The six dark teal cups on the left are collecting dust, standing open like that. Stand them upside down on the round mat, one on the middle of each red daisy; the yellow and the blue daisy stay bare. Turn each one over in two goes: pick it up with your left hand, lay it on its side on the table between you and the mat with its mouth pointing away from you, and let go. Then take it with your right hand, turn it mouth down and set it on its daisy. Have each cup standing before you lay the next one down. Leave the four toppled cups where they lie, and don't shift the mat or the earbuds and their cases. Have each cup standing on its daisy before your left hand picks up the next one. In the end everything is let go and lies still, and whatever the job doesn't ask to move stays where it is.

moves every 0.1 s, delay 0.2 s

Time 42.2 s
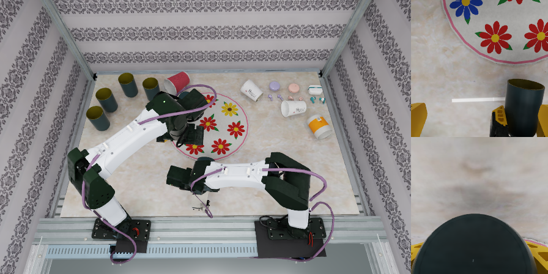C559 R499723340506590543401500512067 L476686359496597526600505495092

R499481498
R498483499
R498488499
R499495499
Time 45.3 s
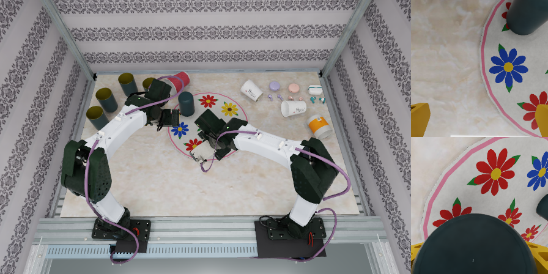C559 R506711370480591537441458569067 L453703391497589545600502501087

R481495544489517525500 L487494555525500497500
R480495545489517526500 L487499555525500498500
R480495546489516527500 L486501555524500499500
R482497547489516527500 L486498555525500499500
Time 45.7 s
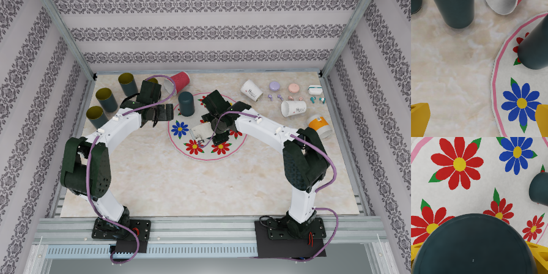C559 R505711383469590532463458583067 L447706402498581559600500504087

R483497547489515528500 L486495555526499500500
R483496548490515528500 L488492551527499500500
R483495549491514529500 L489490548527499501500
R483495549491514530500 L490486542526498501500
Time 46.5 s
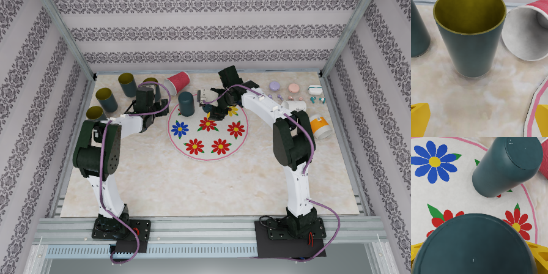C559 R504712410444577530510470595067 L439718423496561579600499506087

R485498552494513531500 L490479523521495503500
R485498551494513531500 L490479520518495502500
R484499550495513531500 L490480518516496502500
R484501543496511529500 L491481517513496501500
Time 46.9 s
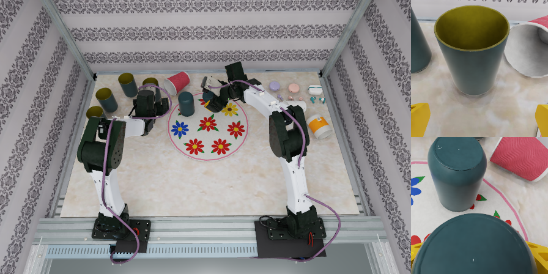C559 R502715423432565534531483594067 L438719427494551586600500507087

R483503538497510527500 L492482517511497501500
R485507526500506521500 L493483514510497501500
R488509518502503515500 L494480514510497501500
R491508512504501511500 L494477514510497501500
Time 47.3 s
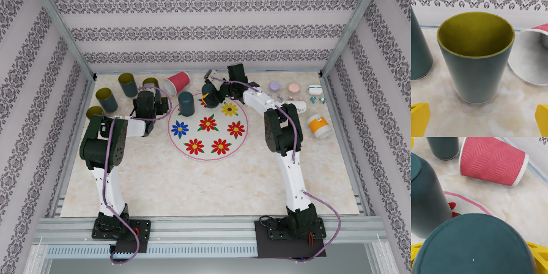C559 R499720434425553540546498589067 L437719429493547588600500508087

R493510508504499508500 L495477513510497501500
R494510505503499507500 L494477513510497501500
R495511503502498506500 L494477513510497501500
R496511502501498505500 L495479512509498500500
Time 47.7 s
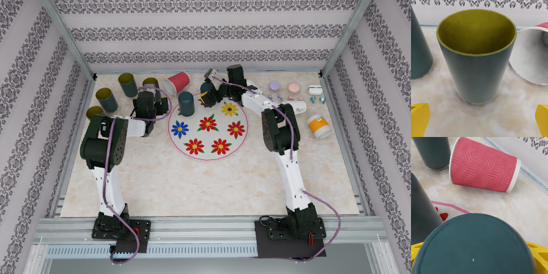C559 R498721437423548543549500587067 L437720429493547588600501508087

R497510501501498505500 L497483510507498500500
R497510501501499504500 L499489506505499500500
R497510501501499504500 L501495503
R498509501501499504521
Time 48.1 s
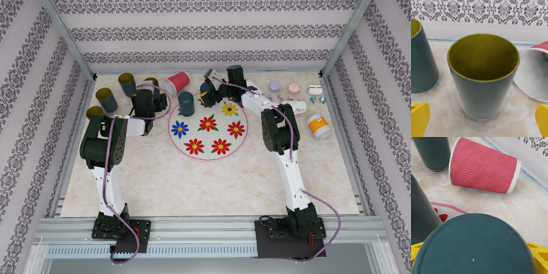C559 R497721437422546543548500588067 L436715432490540591599501510087

R498505502501499503521 L501502499
R499497501501500501514 L502502499
R500488501 L502502499
R503474499 L501501499
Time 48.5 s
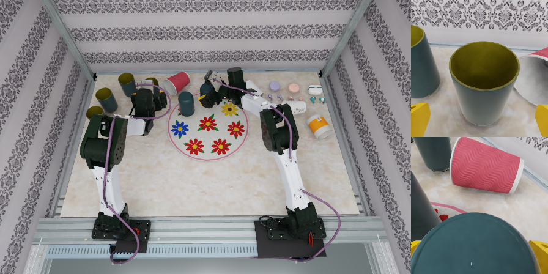C559 R496724437421544542547501588086 L436714433490539592599500511087

R505464498 L501501499
R507457497 L501502499
R508451497 L501501499
R506449497 L501501499
R506447497504500501500 L501501499
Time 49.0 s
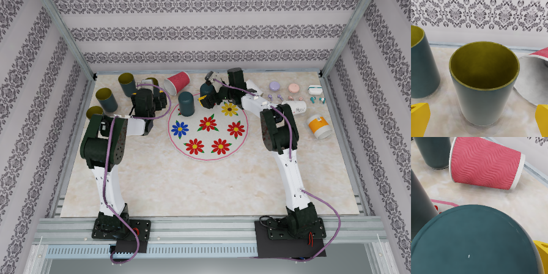C559 R498724437421545541548503588087 L436714433490539592599500511087

R505450496504499501500 L501501499
R505453495503499500500
R506455495
R505455495503500500500
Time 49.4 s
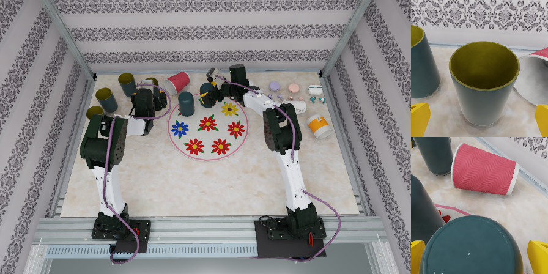C559 R499719437421544541548503588087 L436714433490539592599500511087

R505453496504500500500
R505452496505500500500
R504455496505500500500
R504459496504500500500
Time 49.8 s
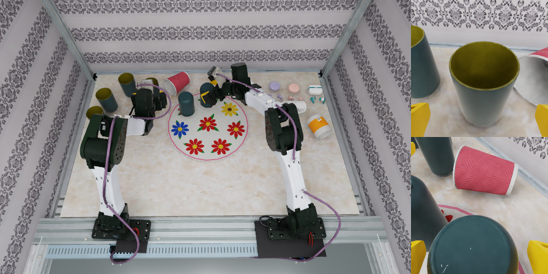C559 R500717436421545541548505588087 L436714433490539592599500511086

R503463496504500500500
R503466496504500500500
R502466496504500500500
R502466496504500500500
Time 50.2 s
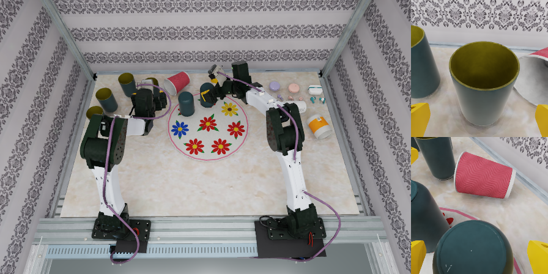C559 R500715436421545541548504588087 L436714433490539592599500511086

R502468497504500500500
R502476498503500500500
R501489499
R501501500
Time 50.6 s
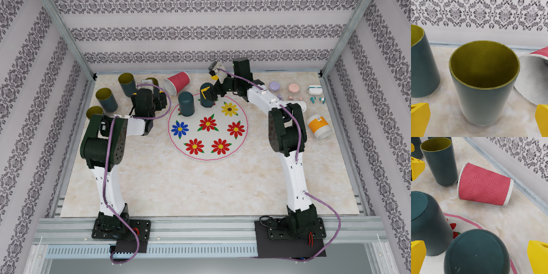C559 R500707435420543542548502588087 L436714433490539592599501511086

R501506501
R500505502
R500504502
R500503502
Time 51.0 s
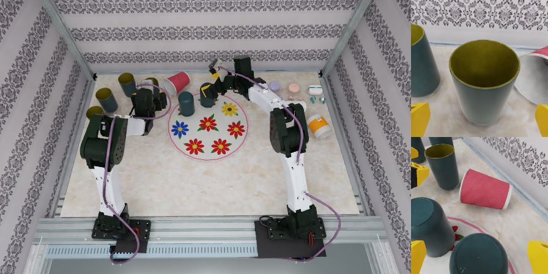C559 R501705435420543542548502588087 L436714433490539591599501511086

R500503502
R500503502
R500503502
R500503502
R500503502
R500502502 L500503509
R500502502 L499506518
R499502502 L499510531
R499502502 L497515539
R499503502 L495517536
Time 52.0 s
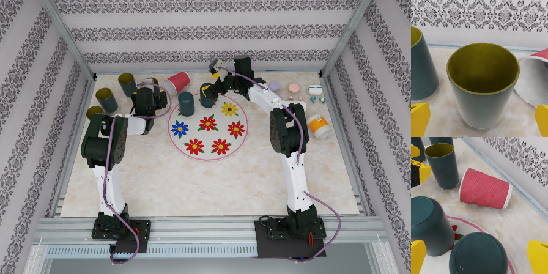C559 R501705435420543542548502588087 L436714435490538592599500511086

R500504501 L494517531
R500505501 L495514521
R500504501 L497511516
R500502500 L498509509
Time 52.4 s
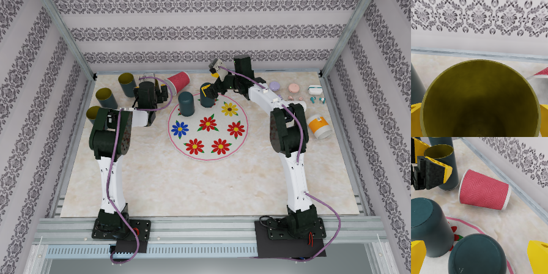C559 R501705435420543542548501588087 L435718446489538592599500512086

L498507507
L498506505499501500494
L498505505499501500494
L497505505499501500488
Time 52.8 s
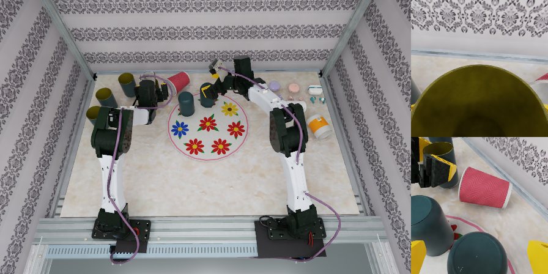C559 R501706435420543542548502588087 L435719448489538592599500512085

L497505505500500500488
L497496503500500500488
L499486501500500500488
L501469501500501500488
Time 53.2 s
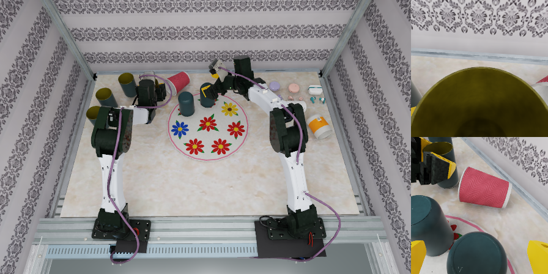C559 R501706435421543542548502588087 L435719448489539592599500511070

L501455500500501500494
L501450499501501500494
L500445499504500500494
L500449501506500500504
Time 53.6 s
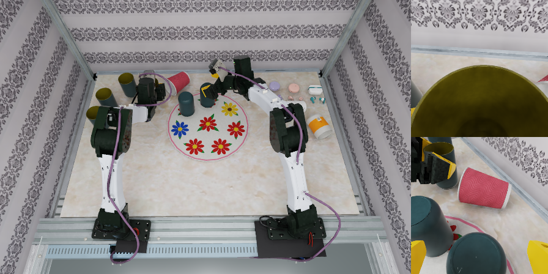C559 R501706436420543543548501588087 L435719448490543590599501511068

L500458501506500499500
L500465500506500499500
L500467500506500499500
L500465501507500499500
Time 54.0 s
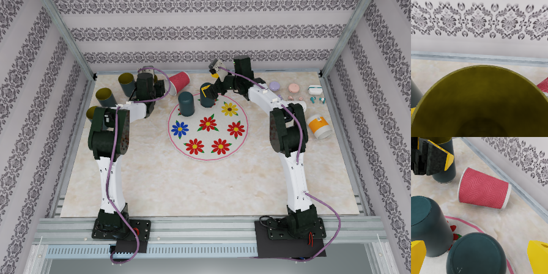C559 R501706436420543543548501588087 L435714448490544589599502511068

L500465501507500499500
L500467502507500499500
L500474502506500499500
L500487501503500500500
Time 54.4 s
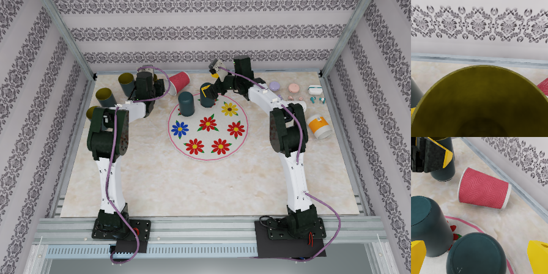C559 R501706436420543543548501588087 L435710448490543590599502510068

L500498502
L500502501
L500502501
L500501501
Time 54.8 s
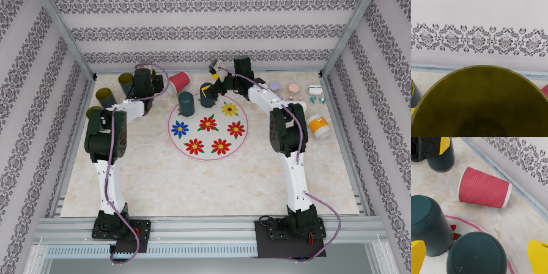C559 R501706435421543542548501588087 L435705448490540591599501511068

hold
L500502501
L500502501
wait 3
L500502501
L500502501
L500503501
L500503500
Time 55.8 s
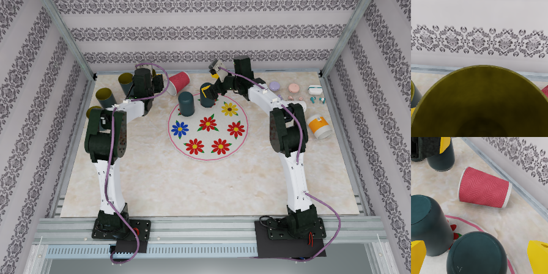C559 R501706435421543542548502588087 L435705449490539591599501510068

L500504500
L500505500
L500504500
R501498496501499499500 L503503493497500499500
R503497492501498497500 L505502486495501498500
R506495486503497496500 L510501476491503497500
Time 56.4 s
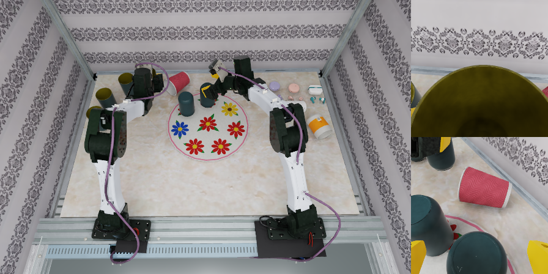C559 R501706435421544542548502588087 L435704449490539592599501510068

R508489481504496494500 L514501466487505497500
R510484476505495493500 L518498457483507495500
R511483474506494492500 L521496454482507494500
R513487470505493490500 L526499451480508493500
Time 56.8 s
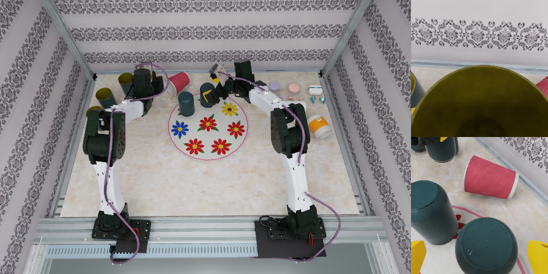C559 R503709431421547540546500589087 L435705445492544589600501509068

R515493467504493489500 L529508447478509493500
R516497464503492488500 L529515444475510494500
R517498462503492487500 L527518441474509494500
R517498460503491487500 L527518439473509495500
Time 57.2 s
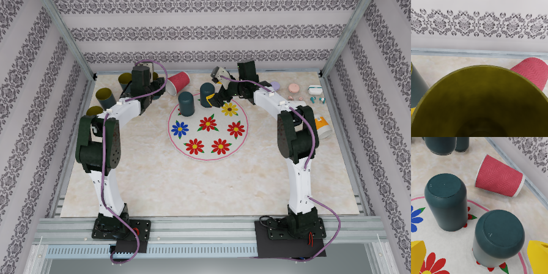C559 R506704423423550539540491591087 L441700436500554584600497502068

R517498459503491487500 L527517437474508495500
R516498458503491486500 L528516436474508495500
R516499457502490486500 L527516435474507495500
R516500455502490485500 L526516434473507496500
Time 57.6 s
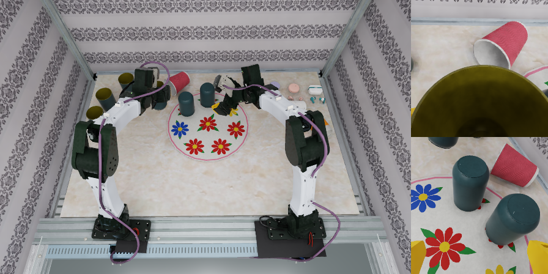C559 R511703412426557536532483593087 L448702425509569572600493494068

R516502454501489485500 L525516433473506497500
R515503453501489485500 L524515433473505498500
R513503452501488485500 L524511434474505498500
R512504449500488485500 L523508435475504499500
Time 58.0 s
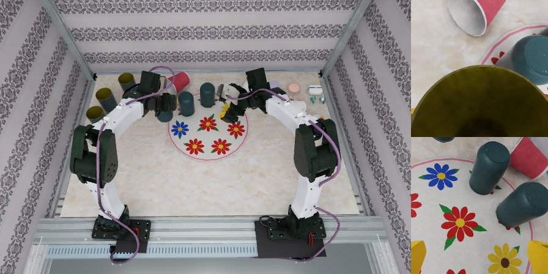C559 R517701402431564533522475594087 L455706411516581556599489489068

R511504449500487485500 L522504436476504499500
R511503449500487485500 L521503436477503500500
R512504449500487485500 L520503436477503500500
R512505449500487485500 L519504435476502501500
